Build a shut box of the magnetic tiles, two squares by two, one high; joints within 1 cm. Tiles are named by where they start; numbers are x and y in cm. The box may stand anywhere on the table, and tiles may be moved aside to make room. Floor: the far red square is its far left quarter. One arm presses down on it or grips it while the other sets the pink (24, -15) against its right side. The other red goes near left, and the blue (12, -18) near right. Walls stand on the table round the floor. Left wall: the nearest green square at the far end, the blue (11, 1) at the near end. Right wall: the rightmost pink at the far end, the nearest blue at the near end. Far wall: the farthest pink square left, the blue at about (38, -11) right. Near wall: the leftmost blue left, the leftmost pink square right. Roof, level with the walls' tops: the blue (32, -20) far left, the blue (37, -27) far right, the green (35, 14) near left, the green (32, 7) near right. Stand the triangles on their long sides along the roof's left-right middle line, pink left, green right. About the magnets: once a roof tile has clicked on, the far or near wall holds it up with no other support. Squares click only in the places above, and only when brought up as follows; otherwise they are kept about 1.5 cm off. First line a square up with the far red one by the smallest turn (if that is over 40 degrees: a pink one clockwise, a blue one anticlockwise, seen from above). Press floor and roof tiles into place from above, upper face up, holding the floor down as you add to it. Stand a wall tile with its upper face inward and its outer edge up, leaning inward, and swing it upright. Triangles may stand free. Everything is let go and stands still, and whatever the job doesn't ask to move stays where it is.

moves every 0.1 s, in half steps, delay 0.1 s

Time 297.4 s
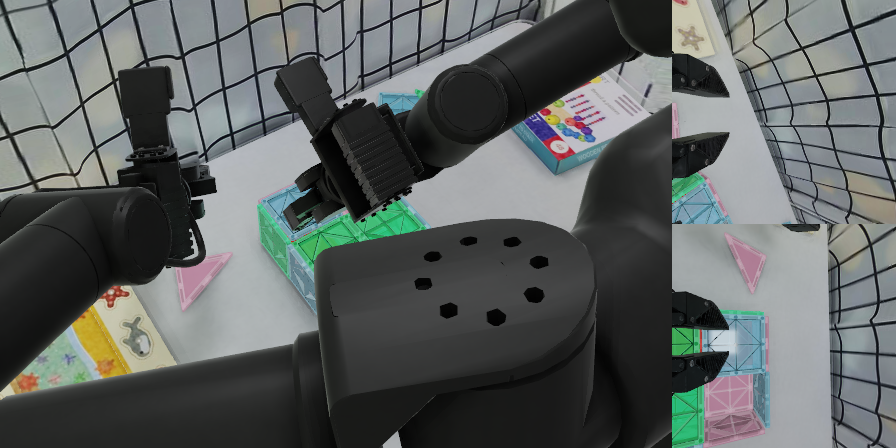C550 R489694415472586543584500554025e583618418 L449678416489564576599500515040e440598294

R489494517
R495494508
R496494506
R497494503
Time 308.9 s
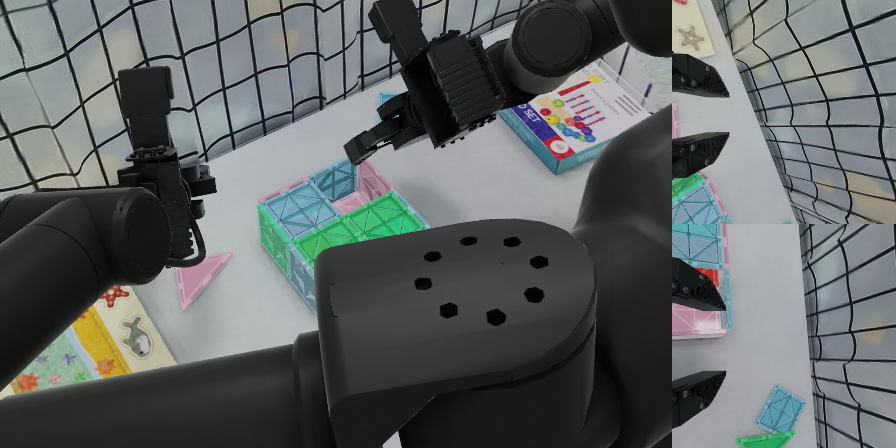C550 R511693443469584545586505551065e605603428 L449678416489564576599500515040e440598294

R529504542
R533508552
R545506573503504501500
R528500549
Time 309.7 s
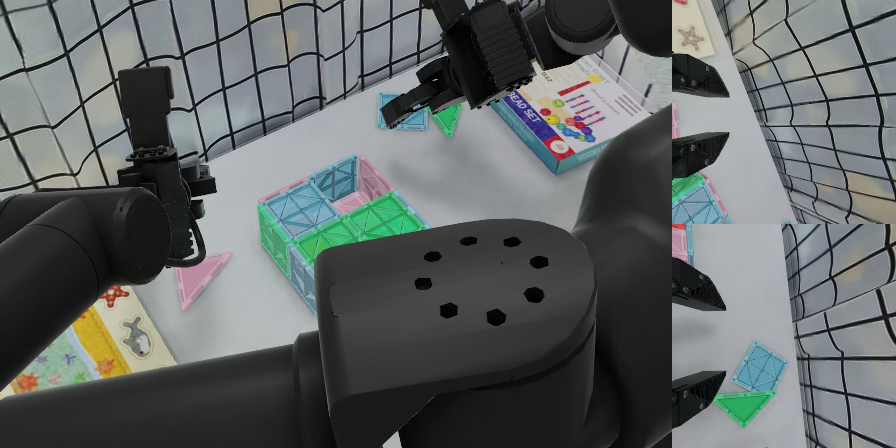C550 R523696462467583546587508549065e617600428 L449678416489564576599500515040e440598294

R527504543501504504500
R531506552
R546508570
R531502546
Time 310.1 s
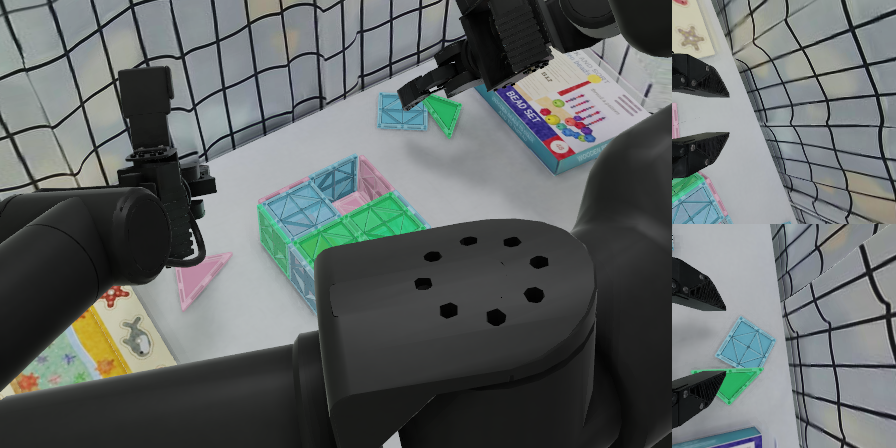C550 R530698473467582547588509547065e622600427 L449678416489564576599500515040e440598294

R524502540501504502500
R521508539
R527510543
R523510532
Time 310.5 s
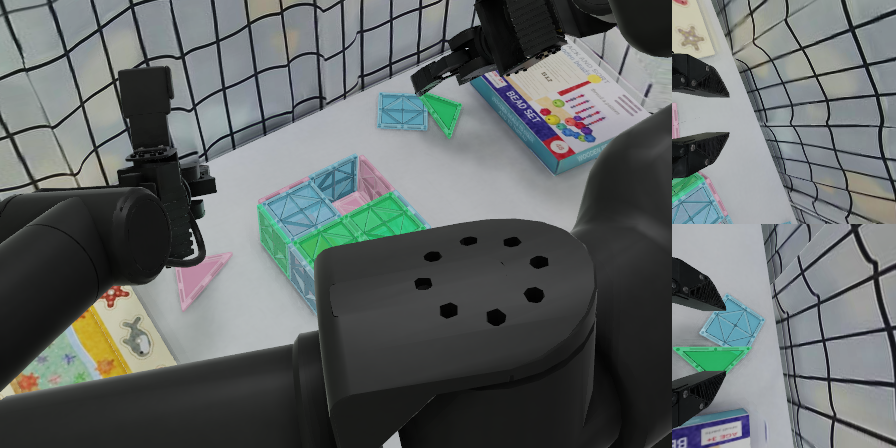C550 R534699480466581547588510546065e623600427 L449678416489564576599500515040e440598294

R516508524503502501500e507510495
R512512515e505514496
R507516506
R504514505
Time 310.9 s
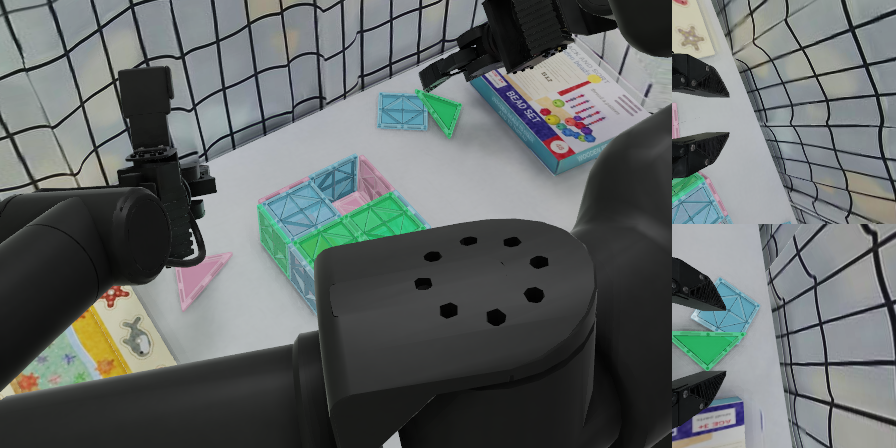C550 R537701485467581548589510545065e624601427 L449678416489564576599500515040e440598294

R500512504
R501514504
R501516504
R503512503
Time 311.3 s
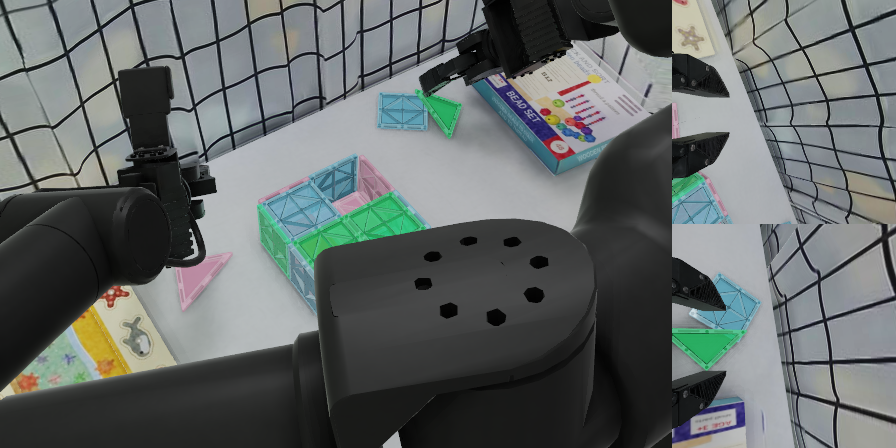C550 R537704485466581548589510545065e623603427 L449678416489564576599500515040e440598294

R503506501
hold
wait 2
R503516503
R505528502
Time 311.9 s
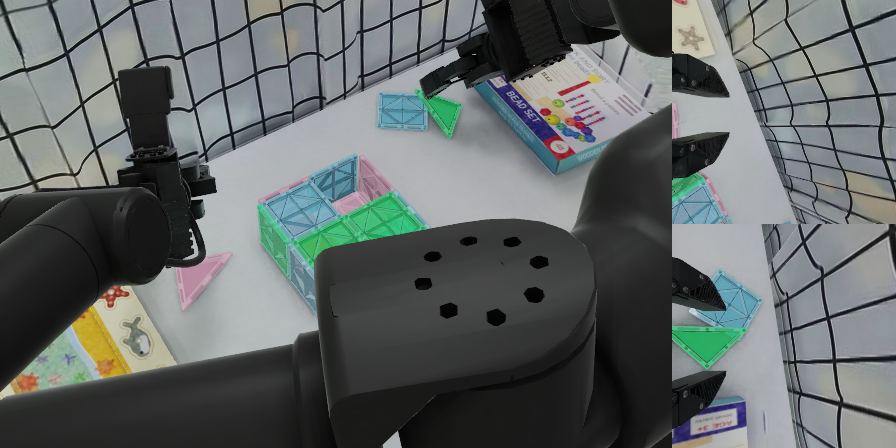C550 R538705486466581548589510545065e623604426 L449678416489564576599500515040e440598294

R508532499
R506526498
R504514500
R502512499
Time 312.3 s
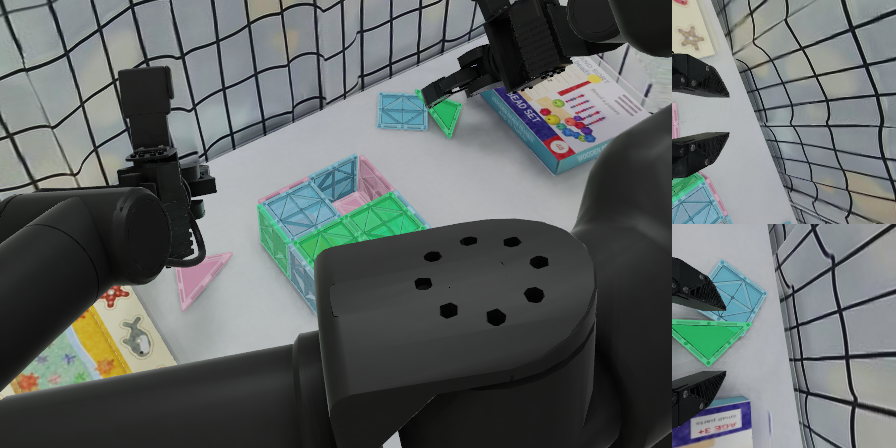C550 R539710486466581548589510545065e621606426 L449678416489564576599500515040e440598294

R500512500
R500516500
R502516499
R502516499500502500500
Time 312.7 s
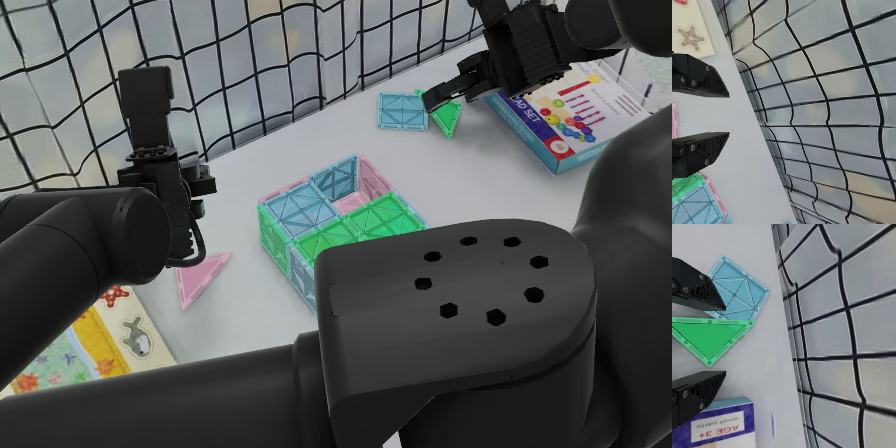C550 R539713486466581548589510545065e620607426 L449678416489564576599500515040e440598294

R502512499
R502506499
hold
R502502499500500500478
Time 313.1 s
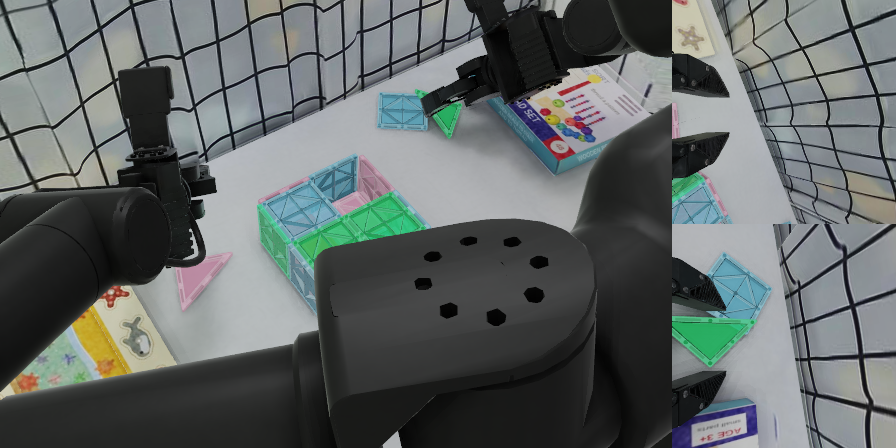C550 R539714486466581549589510545065e620608426 L449678416489564576599500515040e440598294

R502502499500500500478
R502500499500500500483
R502500499500500500491
R502500499500500500491
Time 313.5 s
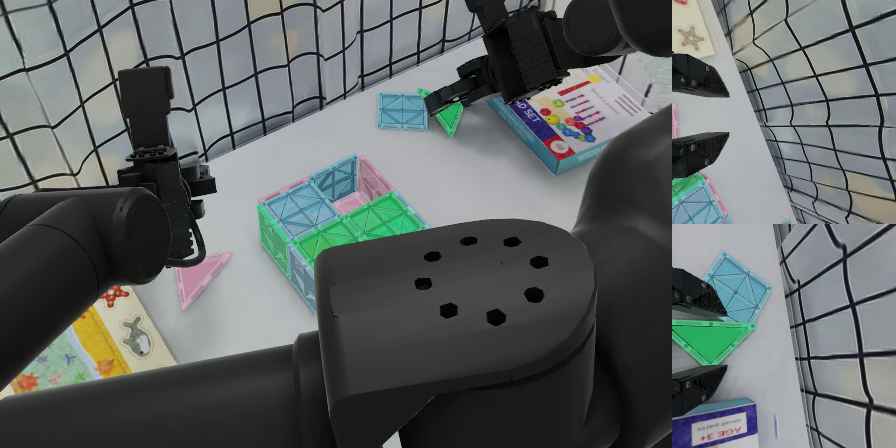C550 R539715486467581549589510544053e620608426 L449678416489564576599500515040e440598294

R499500498498500501491
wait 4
R499480498499504498490
R500458496499510496490
R500452478499520498490
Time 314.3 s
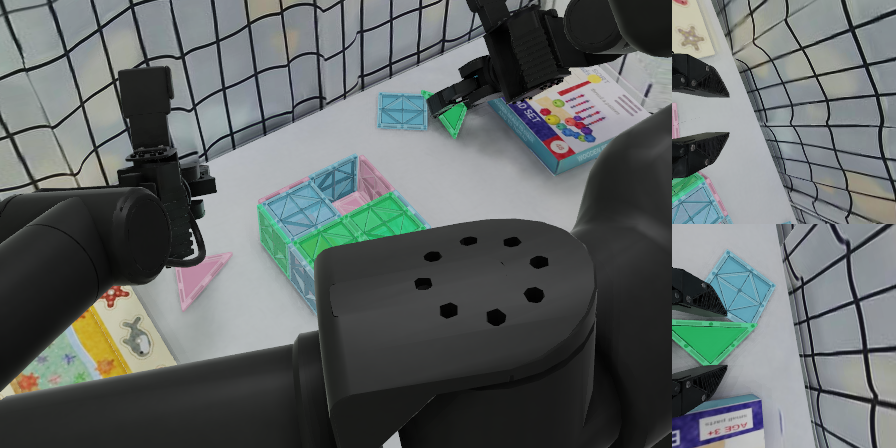C550 R540714485468582548590509543053e620608426 L449678416489564576599500515040e440598294

R504458460499528496490
R508482437496532495490
R509494434496532495490
R508506433494530496490
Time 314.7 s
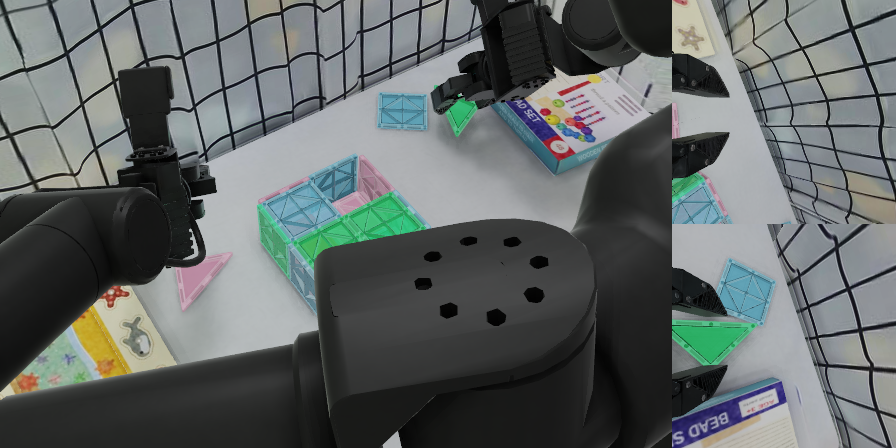C550 R543707477484584552597505522053e622607425 L449678416489564576599500515040e440598294

R505508440495526498490e493534488
R502506456497518497490e496532489
R503512469497516499490
R500514478499516498490
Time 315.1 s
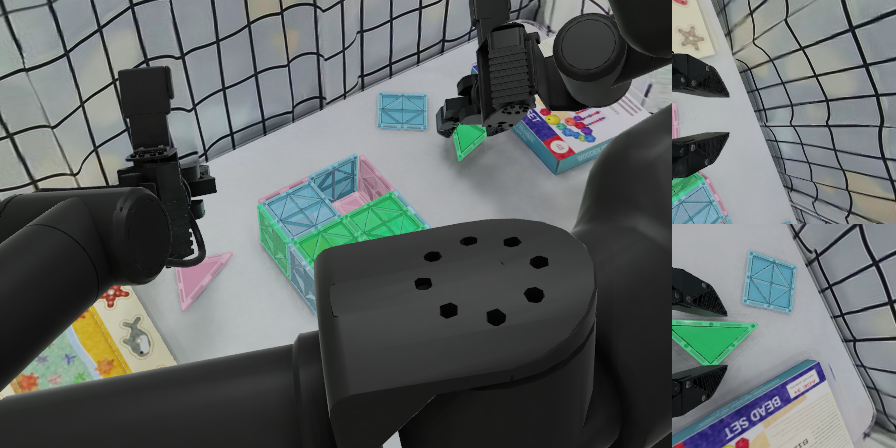C550 R545709467495586551600502506053e621612424 L449678416489564576599500515040e440598294

R501516480499514498490
R501512485499510498490
R503508490499508498490
R499510498
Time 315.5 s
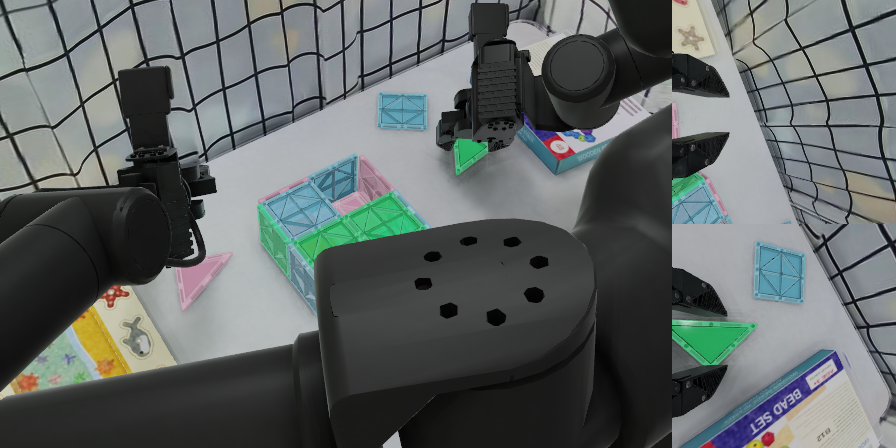C550 R546712462501586551600501497053e618616423 L449678416489564576599500515040e440598294

R499512503501504502490
R501512504
R501512502
R499506503
